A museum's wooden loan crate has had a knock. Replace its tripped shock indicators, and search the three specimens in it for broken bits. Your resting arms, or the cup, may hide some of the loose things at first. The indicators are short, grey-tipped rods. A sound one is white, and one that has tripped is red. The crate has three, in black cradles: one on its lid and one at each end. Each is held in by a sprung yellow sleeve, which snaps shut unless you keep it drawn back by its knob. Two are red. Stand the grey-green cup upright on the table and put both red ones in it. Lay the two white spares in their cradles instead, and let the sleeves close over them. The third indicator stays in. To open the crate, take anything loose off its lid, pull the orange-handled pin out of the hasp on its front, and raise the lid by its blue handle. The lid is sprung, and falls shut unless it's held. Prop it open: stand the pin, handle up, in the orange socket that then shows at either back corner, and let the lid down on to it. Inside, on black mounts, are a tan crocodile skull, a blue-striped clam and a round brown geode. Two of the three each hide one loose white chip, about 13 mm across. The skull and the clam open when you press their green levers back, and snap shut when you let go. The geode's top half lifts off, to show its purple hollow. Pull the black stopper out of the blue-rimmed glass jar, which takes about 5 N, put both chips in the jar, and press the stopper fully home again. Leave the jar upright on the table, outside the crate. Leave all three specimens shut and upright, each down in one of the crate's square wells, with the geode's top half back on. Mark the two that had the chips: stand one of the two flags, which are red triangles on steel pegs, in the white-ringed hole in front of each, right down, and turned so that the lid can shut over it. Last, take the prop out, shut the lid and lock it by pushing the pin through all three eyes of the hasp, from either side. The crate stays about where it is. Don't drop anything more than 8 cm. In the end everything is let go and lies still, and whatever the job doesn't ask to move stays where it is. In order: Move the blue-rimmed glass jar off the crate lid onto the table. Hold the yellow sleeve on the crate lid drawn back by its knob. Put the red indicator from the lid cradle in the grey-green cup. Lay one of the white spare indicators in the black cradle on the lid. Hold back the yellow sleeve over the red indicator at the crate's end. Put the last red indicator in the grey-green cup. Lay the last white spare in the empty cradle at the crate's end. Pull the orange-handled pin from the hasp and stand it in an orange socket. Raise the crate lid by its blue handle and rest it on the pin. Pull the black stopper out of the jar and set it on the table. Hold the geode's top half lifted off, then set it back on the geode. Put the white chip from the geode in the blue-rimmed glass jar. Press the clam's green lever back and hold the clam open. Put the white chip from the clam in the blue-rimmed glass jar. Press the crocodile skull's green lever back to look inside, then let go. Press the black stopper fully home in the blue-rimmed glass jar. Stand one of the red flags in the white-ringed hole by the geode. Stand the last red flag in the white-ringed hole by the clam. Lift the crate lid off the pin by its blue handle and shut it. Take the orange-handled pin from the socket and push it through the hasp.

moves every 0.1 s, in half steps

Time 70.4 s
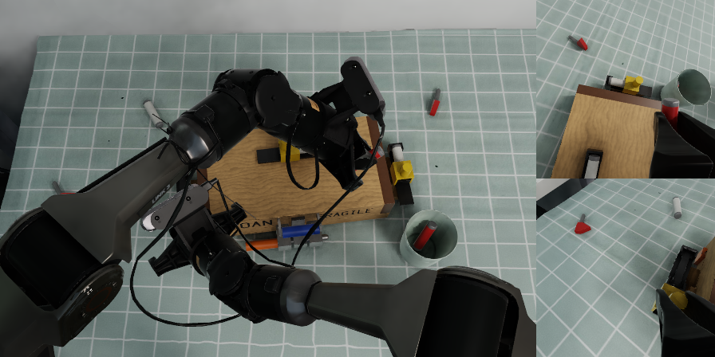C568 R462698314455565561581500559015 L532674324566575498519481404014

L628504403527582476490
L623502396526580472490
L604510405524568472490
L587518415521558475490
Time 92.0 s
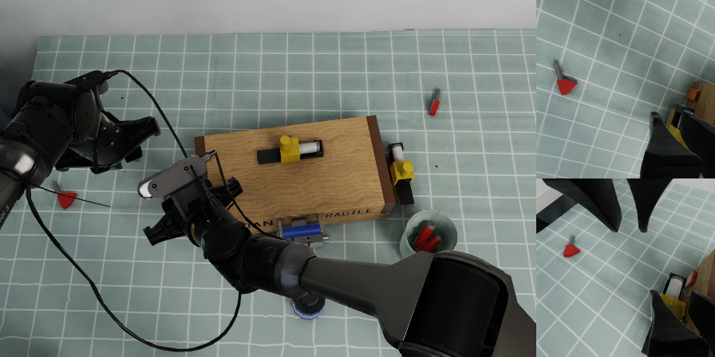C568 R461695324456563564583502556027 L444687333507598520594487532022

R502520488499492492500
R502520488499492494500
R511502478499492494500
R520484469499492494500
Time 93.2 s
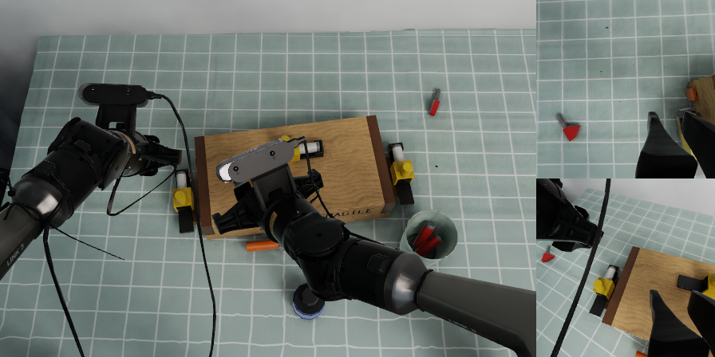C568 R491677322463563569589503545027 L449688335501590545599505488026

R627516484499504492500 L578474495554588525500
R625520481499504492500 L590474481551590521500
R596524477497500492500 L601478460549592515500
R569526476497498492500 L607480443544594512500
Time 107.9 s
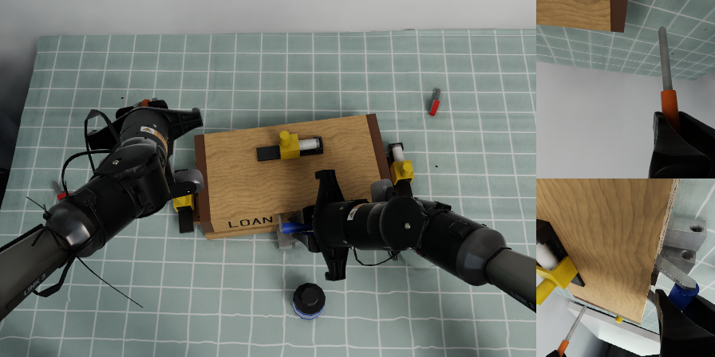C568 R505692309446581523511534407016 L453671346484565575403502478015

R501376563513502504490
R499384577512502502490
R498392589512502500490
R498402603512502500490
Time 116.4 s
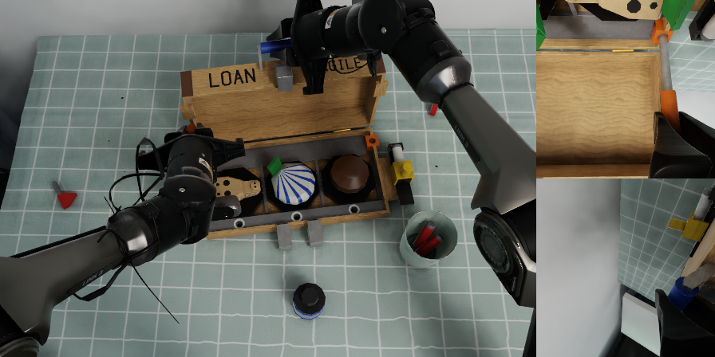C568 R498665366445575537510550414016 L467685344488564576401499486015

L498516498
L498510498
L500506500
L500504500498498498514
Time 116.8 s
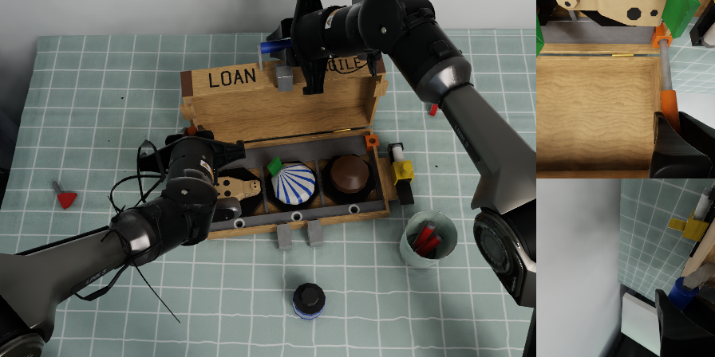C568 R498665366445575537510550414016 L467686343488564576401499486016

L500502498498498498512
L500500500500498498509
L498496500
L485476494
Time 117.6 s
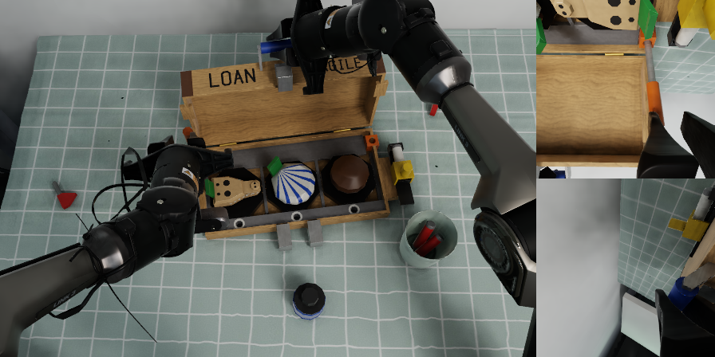C568 R498665366445575537510550414016 L463681338491566575401500488025

L459454481504494501500
R502490484 L471468492504494501500
R506480469 L477476497504494501500
R508478454498498502490 L484486502
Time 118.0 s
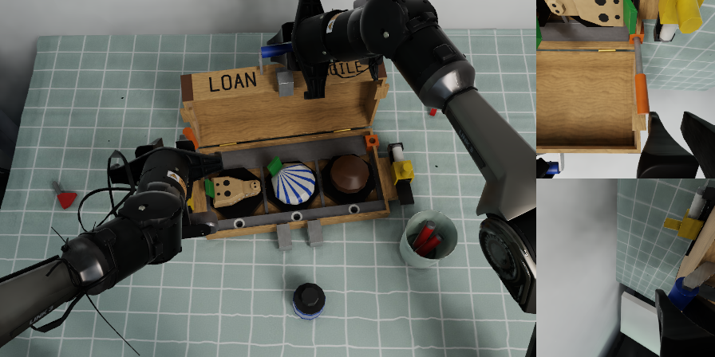C568 R499664362445575536510549414016 L461679336490566575401500488025

R507478449496498503490 L490492503502496502500
R504482459 L490490503
R502484469 L490488503
R501484478 L490490503
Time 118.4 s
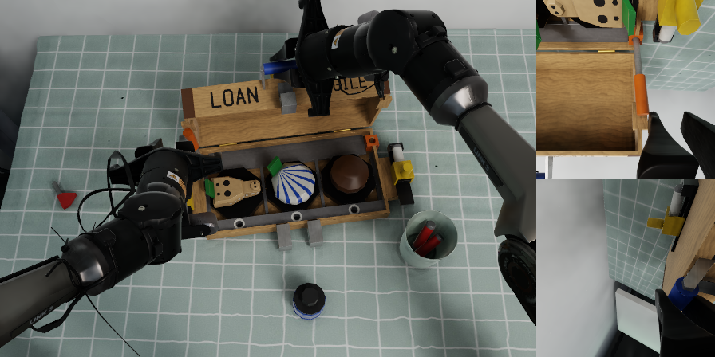C568 R499663355445576534511547412016 L460679336490566575401499488025

R501484482 L489490506
R500486486 L489488506
R499486490 L491488505
R499484494 L490488503
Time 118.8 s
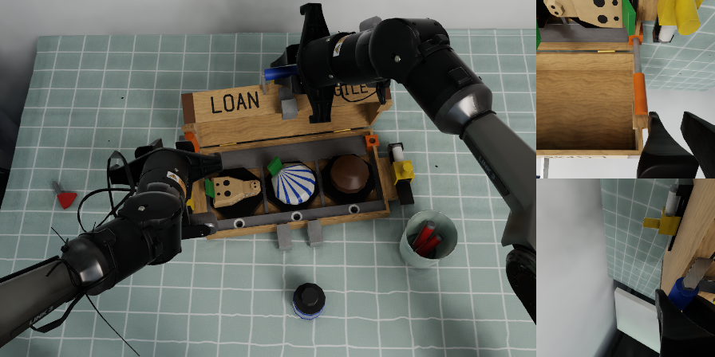C568 R500663353445576534511547413016 L460679336490566575401499488025

R499484496 L490488503
R502492498500500500515 L491488505
R502500500498500498515 L489488506
R502500498500500498512 L489488506
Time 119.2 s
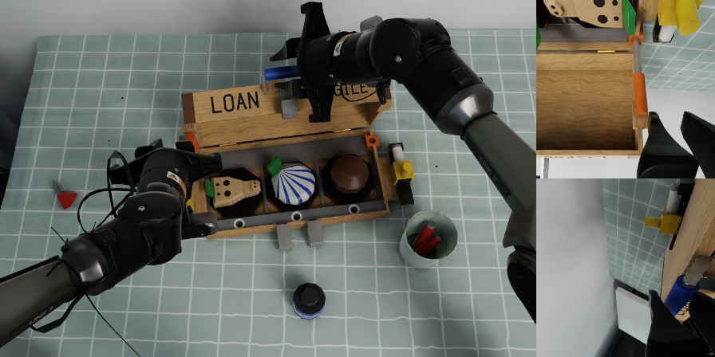C568 R500662354444575535509547413029 L460679336490566575401499488025

R502504498 L490488503
R511484492 L490488503
R523464489502498498500 L490488503
R530450482 L491488505
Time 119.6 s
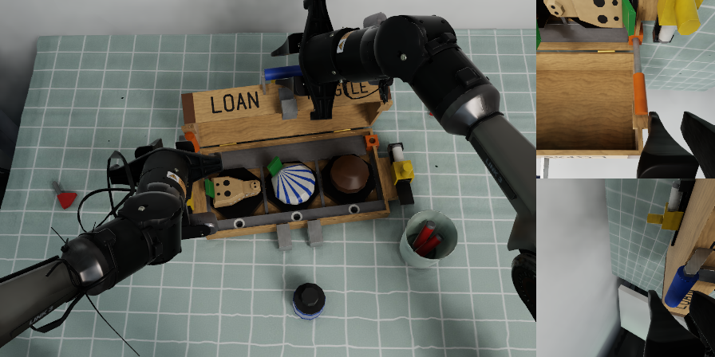C568 R501658353443574536508549413030 L460679336490566575401499488025

R533446477 L489488506
R529460478497498494500 L490490503
R524474481497498494500 L490490503
R516492488497496492500 L491490505
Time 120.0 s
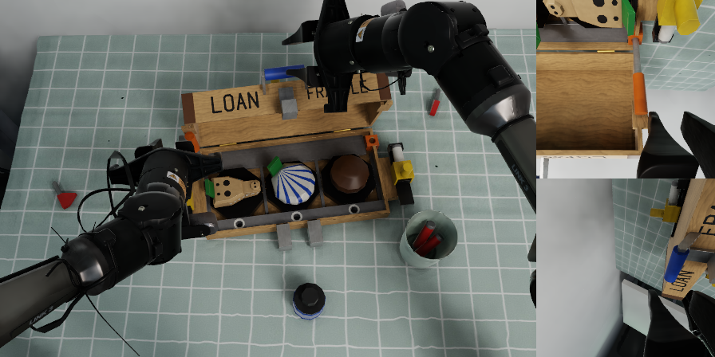C568 R504650351443573537507549413030 L460679336490566575401499487025

R513502492497496494500 L491490505
R507514493495496493500 L490490503
R501522494495496493500 L490490503
R501522494495496493500 L493490505
R503520494495496493500 L490490503
R503520495495496493500 L490490503
R503520495495496493500 L491490505
R503520495495496493500 L491490505
R503520495495496493500 L492490503
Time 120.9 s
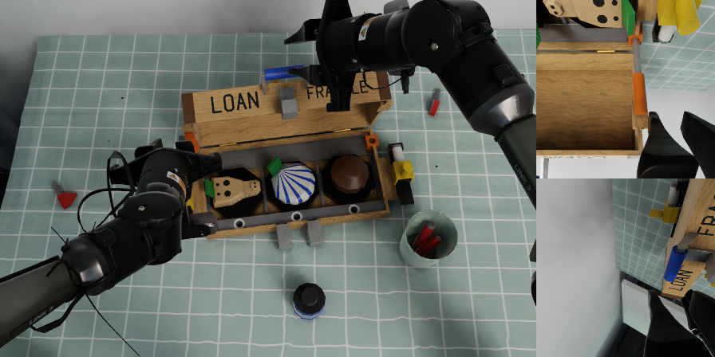C568 R504650351443574537508549413030 L460679336490566575401499487025

R503520495495496493500 L492490503
R503516495495496495500 L491490505
R502508498 L491490505
L492490503
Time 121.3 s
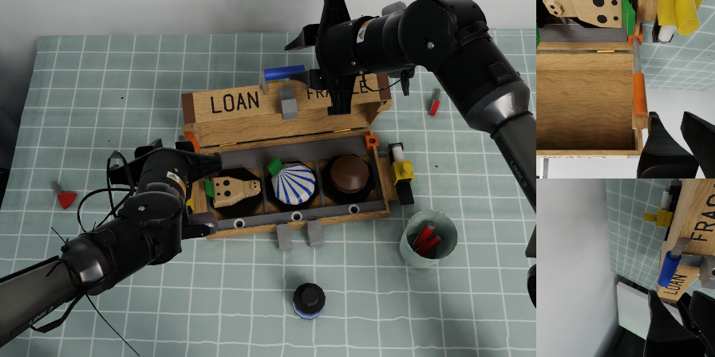C568 R505652350444576534510547412030 L460679336490566575401499487025

L492490503
L491490505
L491490505
L492490503
R499498478515482490506 L501478492504494473536
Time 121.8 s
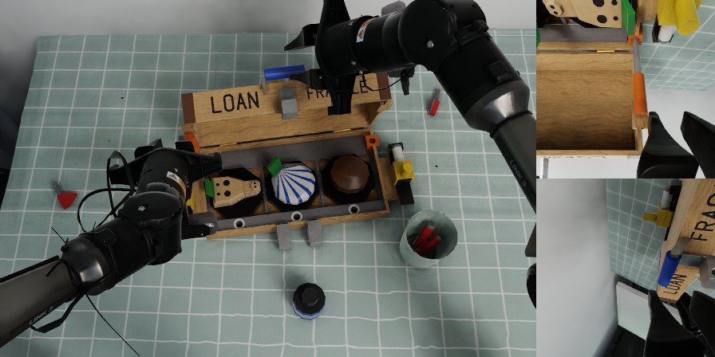C568 R505652350444576534511547412031 L460679335490566575401500487032

R496494456526466480506 L509466481507490447536
R493490432539446472500 L531464463503490419522
R489484419548434471500 L554468452499494403500
R490484413552428470500 L575504445480494402500
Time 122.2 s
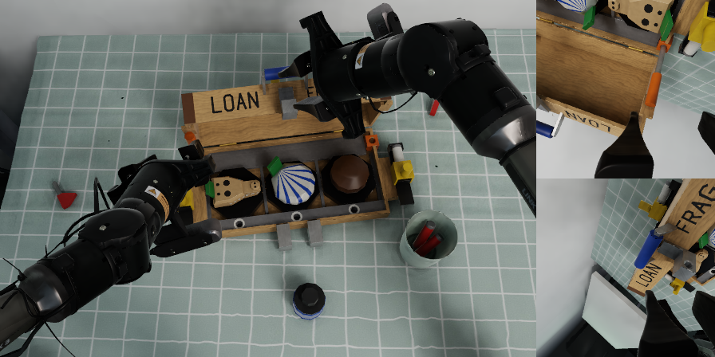C568 R504652339445578531544558431035 L465676329513566574409538482061

R494488410554426470500 L587536445464492404500
R498492411554424470500 L598560436447490406500
R502496411552424470500 L603570427433488410500
R504506415550422471500 L584560436437488424500
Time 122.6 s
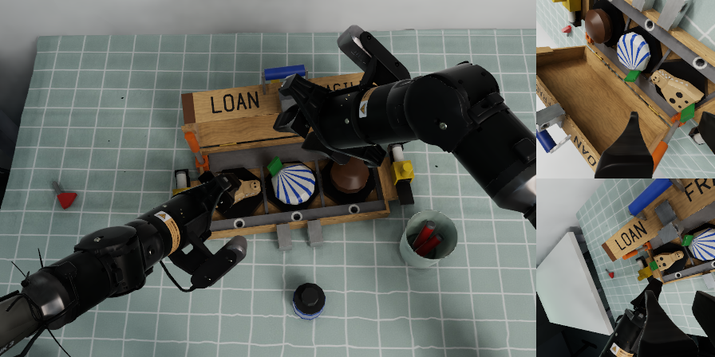C568 R504651323445579528575561475035 L480688317544571556438569461061

R502506445536448481500 L554536454448490449500
R504512445534446481500 L546532453449490455500
R506524439535438479500 L548536441437486450500
R508534428543424474500 L555536428423480442500
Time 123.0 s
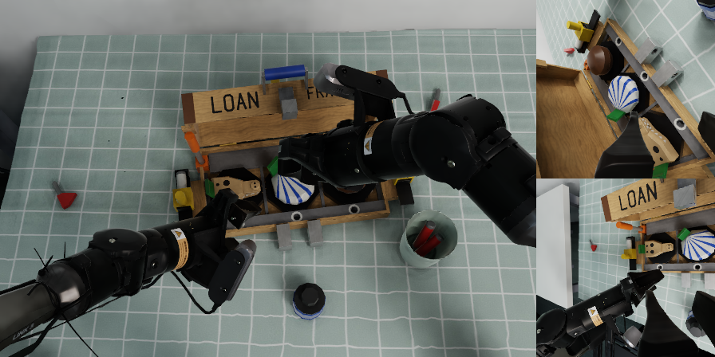C568 R505655312446581523584552514035 L488695307560572536459566436061

R508548428542420470500 L556526422415474441500
R509556432540418468500 L553516420411474444500
R511564436538418468500 L546504421410474448500
R514568438536416471500 L542496423408474450500
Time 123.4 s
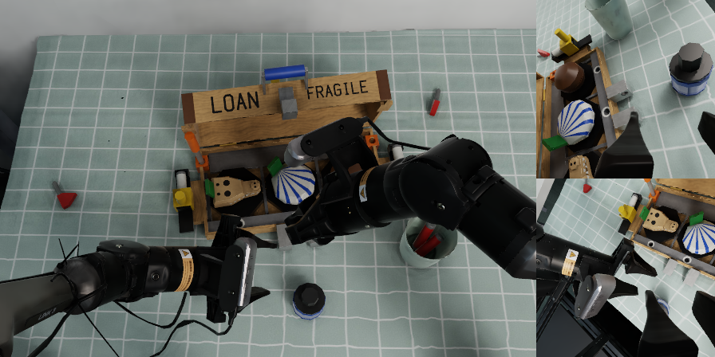C568 R507665300452587514573530561035 L496700293576564511485534407061

R516570439535414473500 L543496431415478457500
R518568441533414473500 L544500441424482464500
R522566440529412476500 L540504466454488476500
R526564440527412478500 L534508485480494487500
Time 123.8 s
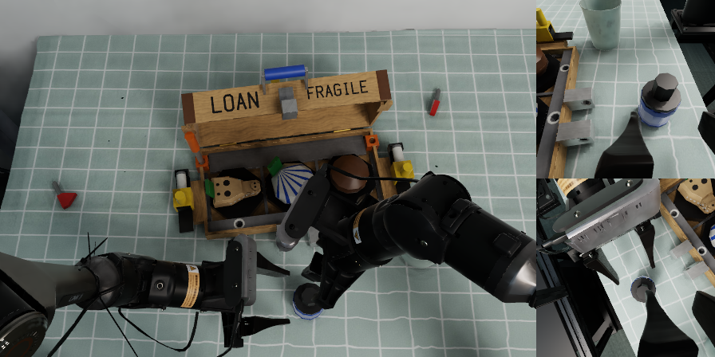C568 R511677289462592505536510593035 L502701283585553498498499400061

R519566449524422485500 L522504497495498493500
R513568460518434487500 L512498502
R501552478512462496500 L508492503
R490540489506484501500 L508492503
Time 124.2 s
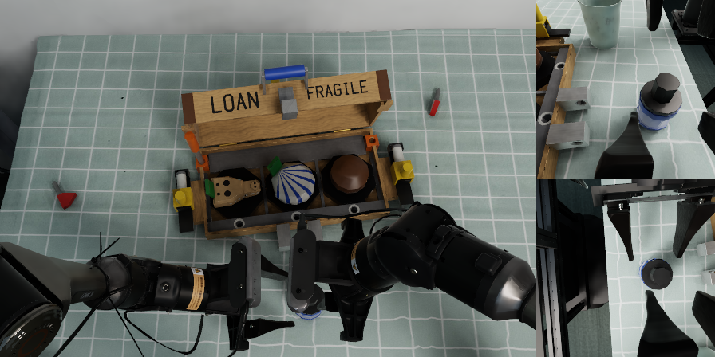C568 R514687283467594501503500600035 L503703283585552497499497400061

R489524495 L508492503
R492514497 L508490503
R496508499 L506490503
R498506498500500500500 L506490503
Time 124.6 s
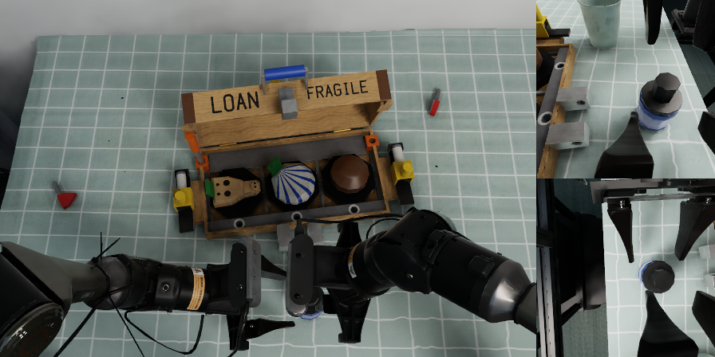C568 R513689283467594501502499600035 L503703283585552497499497400061

R498506498 L506490503
R498506498 L506490503
R498504498 L508490503
R498504498 L506490503
R498504498 L506490503
R498504498 L506490503
R498504498 L506490503
L506490503
L506492503
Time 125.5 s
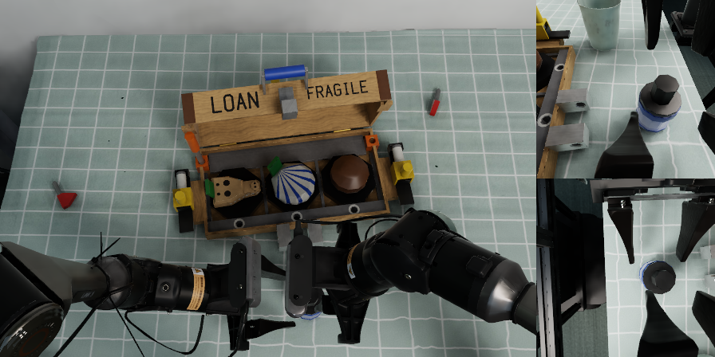C568 R513689283467594501501499600035 L503702283586551497498497400061

L505494503
L505496503
L503496504
L503496504
L503496504
L503498504
L505496503
L505496503
L503498504
L503496504
L503496504
R494514501 L515508508
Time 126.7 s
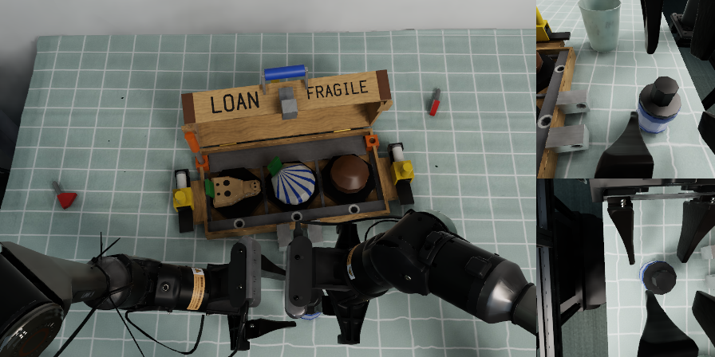C568 R513690283467594502501499600035 L503702283586551497498497400061

R488528504 L526522511502500498500
R484540504498502500500 L534532511
R482544504 L538534509503500495500
R484538502 L533530507503500495500
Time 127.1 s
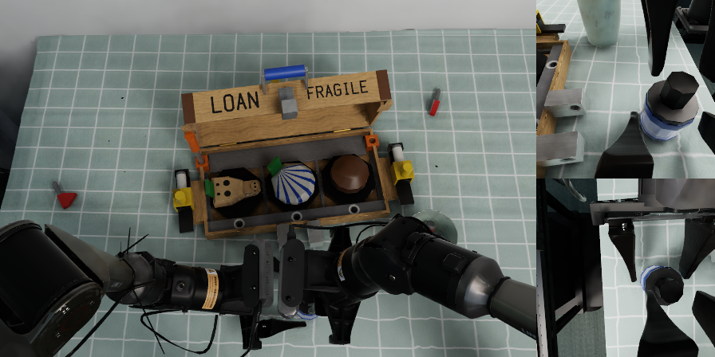C568 R511696283467595501503500600035 L508708283586551497498497400061

R486530502 L529524506503500495500
R490520501 L523516507
R492516501 L519510505
R496508501 L515502504
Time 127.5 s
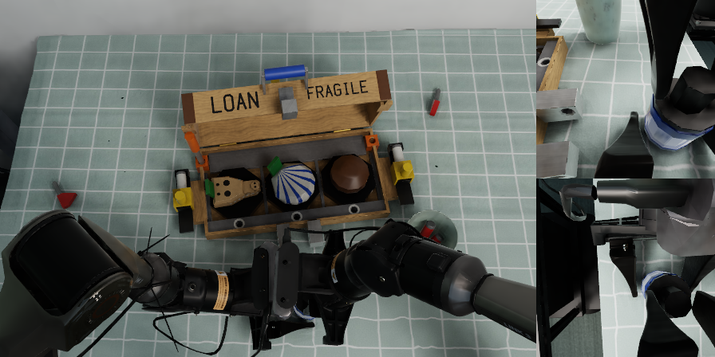C568 R510700284467594501503500600035 L510712284586550497498497400061

R498504500 L511498505
L506498501
L502500500
hold
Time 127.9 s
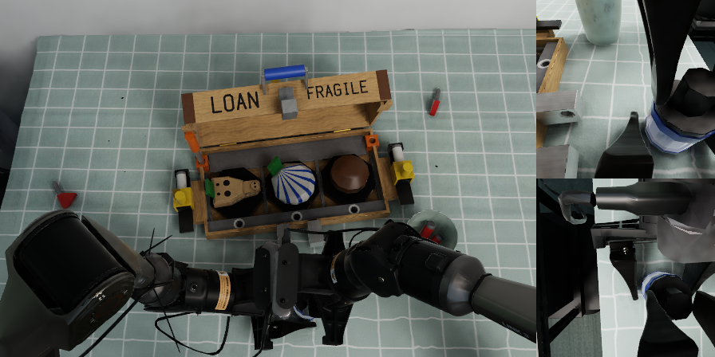C568 R510701284467594501503500600035 L511712284587550498498498400061

hold
hold
hold
R500498500502500500465 L502500498500500500460
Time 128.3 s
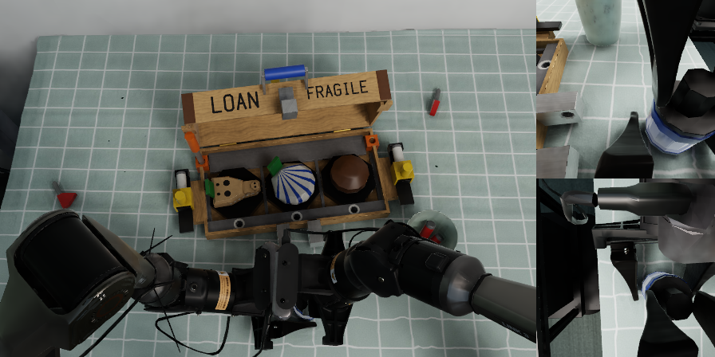C568 R510701283467594501502500600029 L511712284587549498498498400054

R500500500502500500465 L502500498500500500460
R500498500502500500478 L500500500500500500460
R502498500502500500478 L500500500500502500460
R500500502502500500478 L500500500500500502460
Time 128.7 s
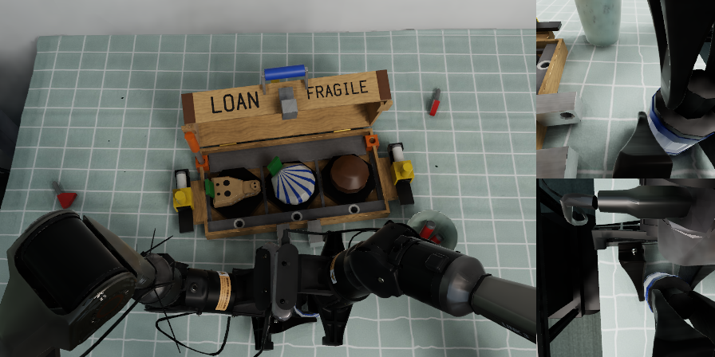C568 R509701283467594501502500600023 L511712284587549498498498400046

R500498500 L500500500500500500460
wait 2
R498486502
R497472505504500501490
R498464502
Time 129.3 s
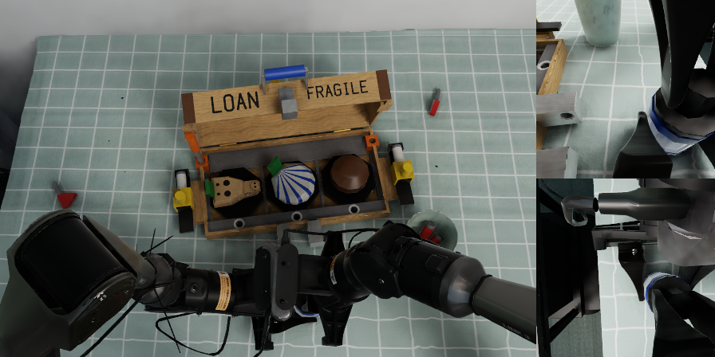C568 R510700283467594502503499600023 L511711284587549498498498400046

R497460505
R497446505 L498504500
R497434505 L496508501
R495434505 L494510501499500506490
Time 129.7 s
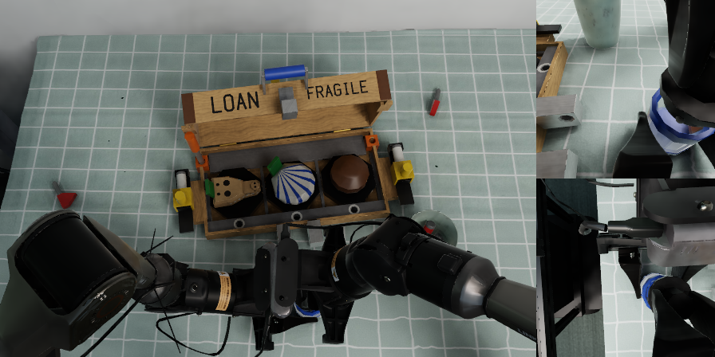C568 R509693284466594502503499600023 L511711284587549498498498400046

R500448502 L498504500
R504468501
R504478501
R504494499
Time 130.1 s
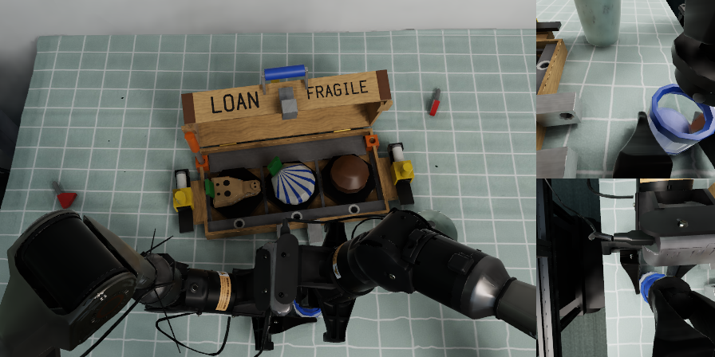C568 R509690284466594502502499600023 L511712284587549498498498400046

R504504499498500498490
R504504499
hold
hold
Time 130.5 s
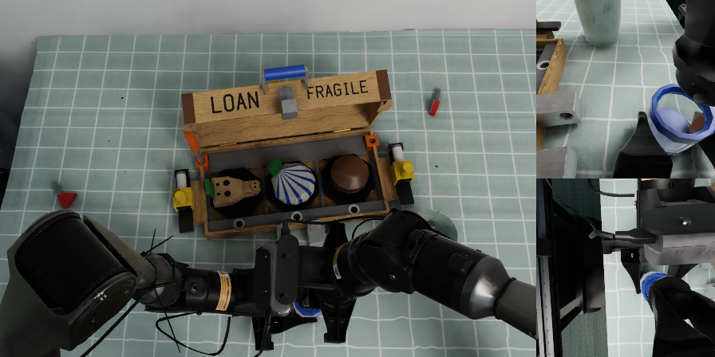C568 R509690283466594502502499600023 L511712284587549497498498400046

hold
hold
R541502504502522498490 L498500502502500500514
R580506507504542497490 L498500502502500500514
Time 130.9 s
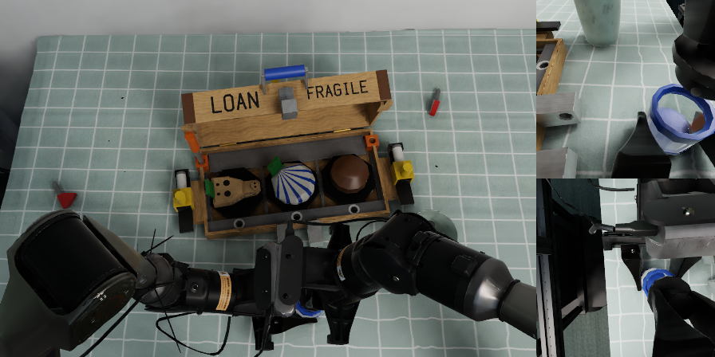C568 R513691283467595503507500600023 L511712284587550497498498400053

R615518502504564501490 L498500502502500500512
R631526498505574503490
R612540492505566503490 L490478497
R590550492505556503490 L477460493500502498500
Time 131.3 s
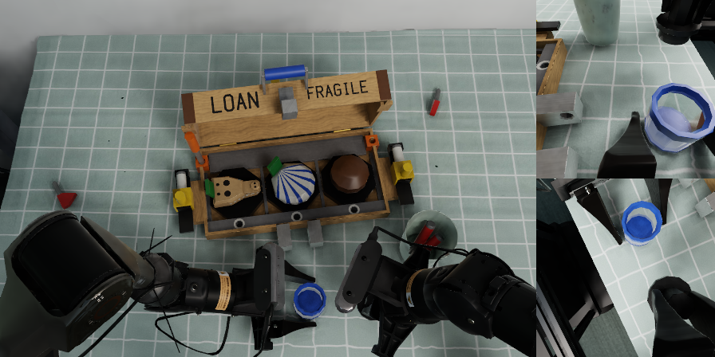C568 R533697280472595514543499590023 L511710284587550497498499400059

R548546497503532504490 L461448493
R516538502503516504490 L453446494
R499518506503504504490 L457458494
R495506507 L465470495
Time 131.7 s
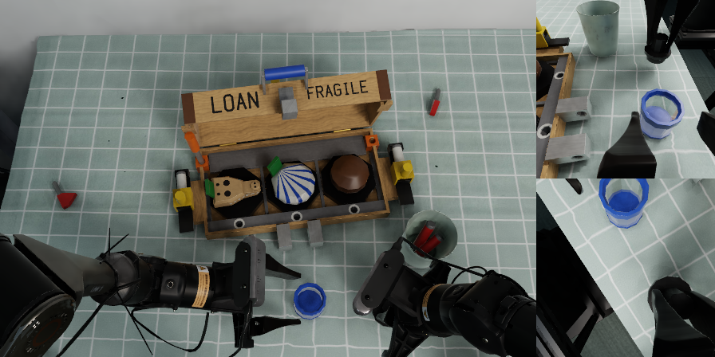C568 R537703279473595518552499586023 L505702283587549496496499400059

R495500505 L479484495
R496500503502500502490 L487492496
R496498503 L494500499
R496498503 L497506505
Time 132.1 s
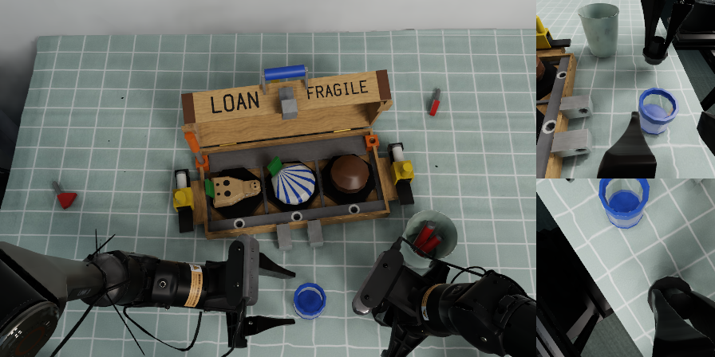C568 R537703279473595517552499586023 L503700283587549496496499400059

R496498503 L497504505
R496498503 L496504503
R496498503
R496498503
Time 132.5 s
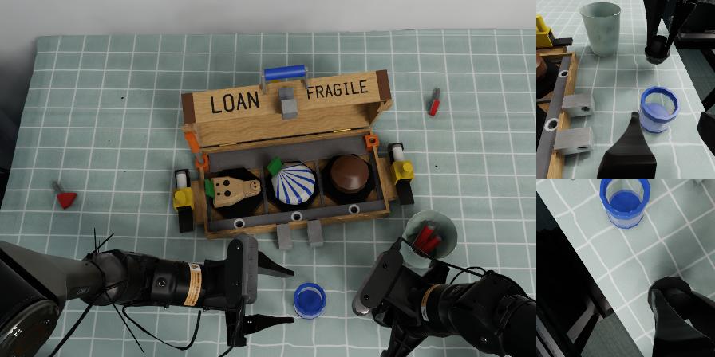C568 R537703279473595517552499586023 L503701284587550496497499400059

R496498503
R496498503
R499498504
R499498504
R499498504
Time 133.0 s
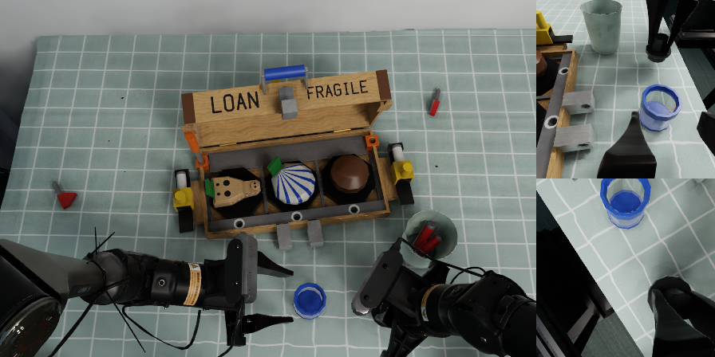C568 R537703279473595517552499586023 L503701284587550496497498400059

R499498504
R499498504
R499498504
hold
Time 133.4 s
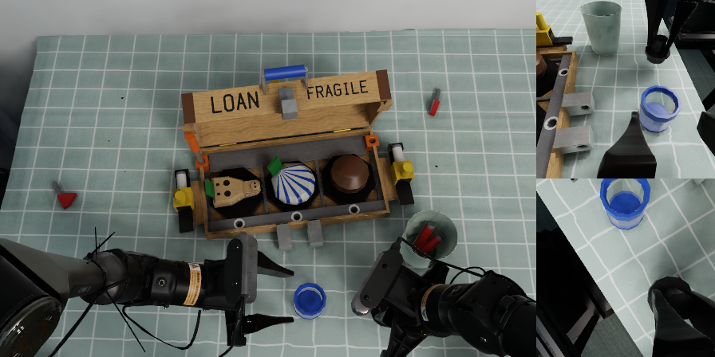C568 R537703279472594518552499586023 L503701284587549496497498400059

hold
hold
hold
hold
R498512502 L501466504502496502515
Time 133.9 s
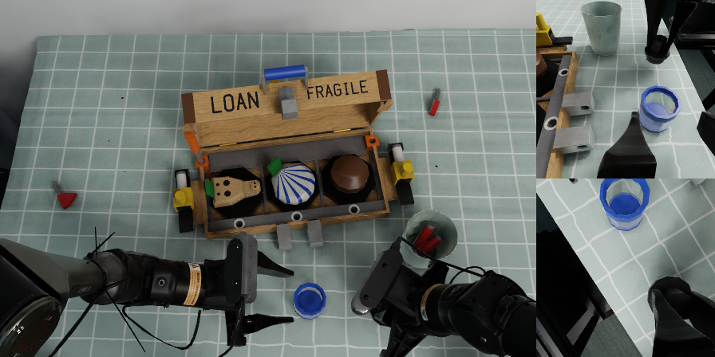C568 R537703280472594518552499585023 L503700284587549497497498400063

R497526505501500504490 L503432508502496502515
R496530503 L517432552503480510507
R496526503 L533450594506468517500
R498518500 L544474625507452521500
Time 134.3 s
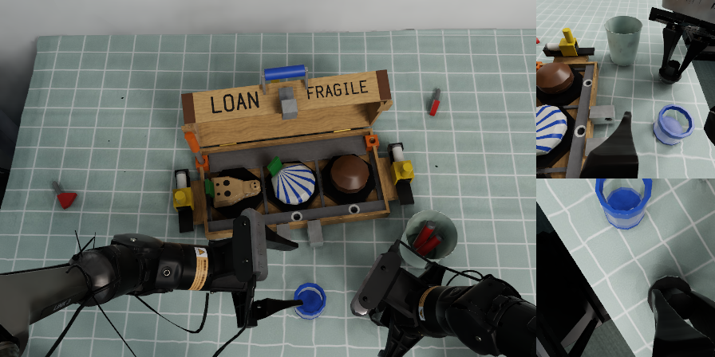C568 R536707280471594519552499586023 L506692293584554507508500400073

R500512500 L545486637505444522500
R500508500 L546486639501434520500
R500506500 L548488639495426519500
R500504498 L546482625490418516500
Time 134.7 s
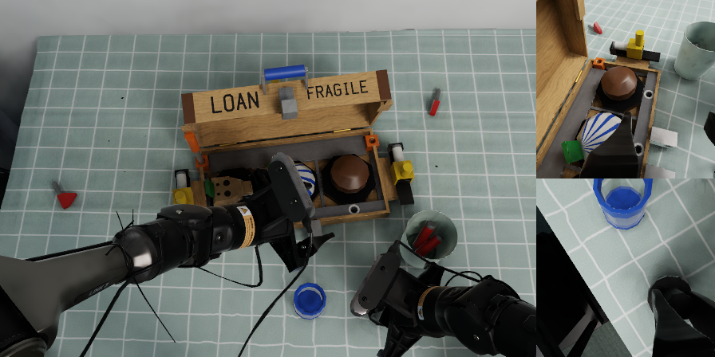C568 R536708280470594519551499586023 L514691315570563535541504409073

R501504496 L544478611486410512500
R501504496498500498514 L539478575479408509500
R502502498498500498513 L538478553475402506500
R500502498498500498511 L530490528477414505500
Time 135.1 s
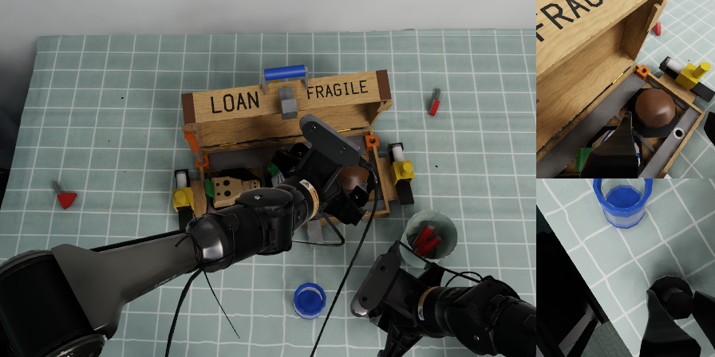C568 R536708280470594519551499586034 L522689328543571556579500439073

L523508505476428503500
R504478499500502500500 L514518500484456500500
R508456499502502502500 L512518502492478499500
R510446497 L508506503498492498500
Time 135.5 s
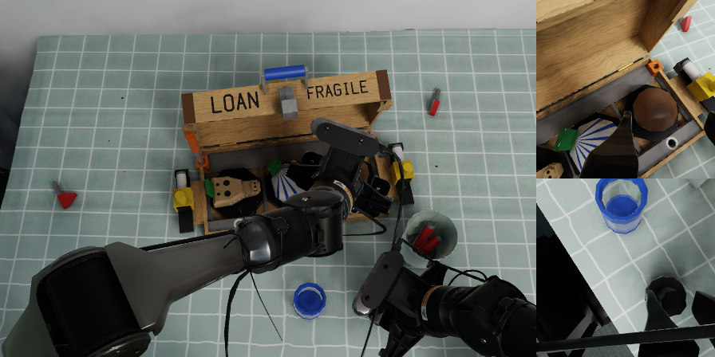C568 R536704280469593521552498585035 L525693329529577558591497459073

R513450492 L506494503
R511470494 L502488502
R508484497 L498488502502496500500
R505498495497500496500 L498488502
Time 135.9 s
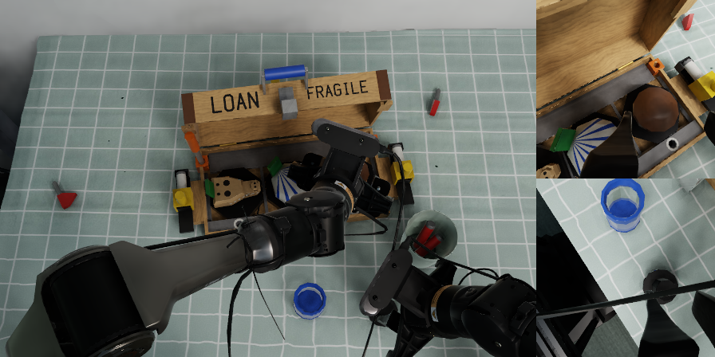C568 R538700279470593520552499585035 L525694329528577557591497459073

R505506493495498497500 L498488500
R505506493 L498488500
R505506493 L498488502
R503504494 L498488502
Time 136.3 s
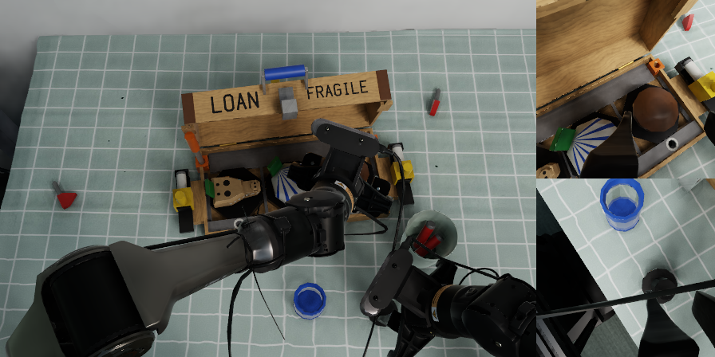C568 R538700280470593520552498586035 L525694329528577557591496460073

R503504494 L498488500
R503504494 L498488500
R503504494 L498488502
R503504494 L498488502
R503504494 L498488500
R503504494 L498488500
R501502496 L498488502
